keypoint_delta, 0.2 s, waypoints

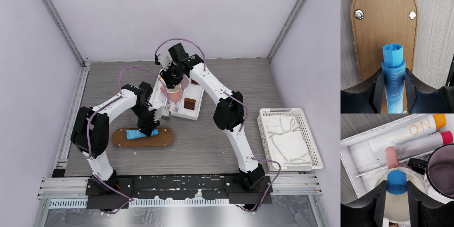R -25 830 645, -53 79 31, 54 2 84, 27. L -117 886 405, 44 86 -27, 2 -31 -95, 29. Camera 960, -2 87 50, 100 3 0

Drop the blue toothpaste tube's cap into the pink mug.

R497514502527509522499507475 L499518495499508527500490472
